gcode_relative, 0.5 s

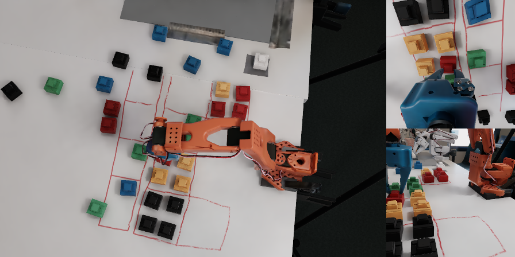R 245 15 37, 0 -3 -100, 97 -23 0, 19. Camera 150 212 896, 4 -29 -96, -99 -15 0

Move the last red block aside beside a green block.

G91 G1 X2.9 Y-2.6 Z25.6 A-0.1 B1.3 C-0.7 S1.6
